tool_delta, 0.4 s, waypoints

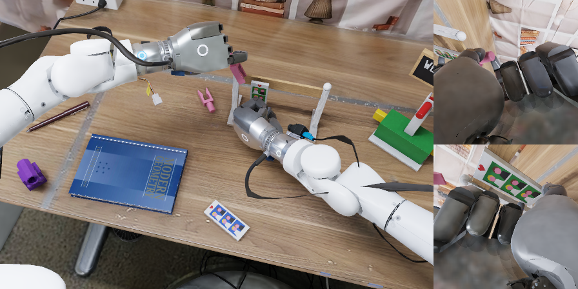R 98 833 608, 24 25 94, 97 3 -25, 37, tips -46 -141 236, -44 -187 235, -11 -138 135, 9 -142 131, 21 -151 119. L 27 668 615, 32 65 68, 83 -54 13, 12, tips -48 160 225, -48 181 225, -18 148 133, 0 151 127, 13 162 117. Camera 903, 0 86 52, 100 0 0

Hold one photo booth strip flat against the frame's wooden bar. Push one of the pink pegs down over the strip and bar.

R500500500500500500463t500500500i500500500m500500500 L490540511509515530488t500500500m500500500l500500500
